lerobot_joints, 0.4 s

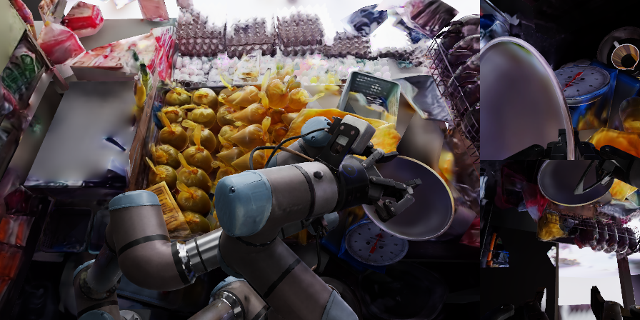R joints 45 -129 94 -123 -111 9, 251 -447 628, 35 -87 -34, 93 38 0, 53. L joints 24 -53 51 -117 -109 -60, 390 -518 250, -11 -56 -82, 14 81 -57, 8. Camera 3 -206 1075, 51 6 -86, 3 -100 -5
{"right_j1.pos": 45.2, "right_j2.pos": -129.5, "right_j3.pos": 93.9, "right_j4.pos": -122.5, "right_j5.pos": -111.5, "right_j6.pos": 9.2, "right_grip.pos": 61, "left_j1.pos": 23.8, "left_j2.pos": -52.6, "left_j3.pos": 50.8, "left_j4.pos": -117.2, "left_j5.pos": -109.0, "left_j6.pos": -60.3, "left_grip.pos": 9}

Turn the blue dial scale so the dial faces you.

{"right_j1.pos": 45.2, "right_j2.pos": -129.5, "right_j3.pos": 93.9, "right_j4.pos": -122.5, "right_j5.pos": -111.5, "right_j6.pos": 9.2, "right_grip.pos": 60, "left_j1.pos": 23.0, "left_j2.pos": -52.1, "left_j3.pos": 50.5, "left_j4.pos": -117.8, "left_j5.pos": -108.7, "left_j6.pos": -61.1, "left_grip.pos": 0}
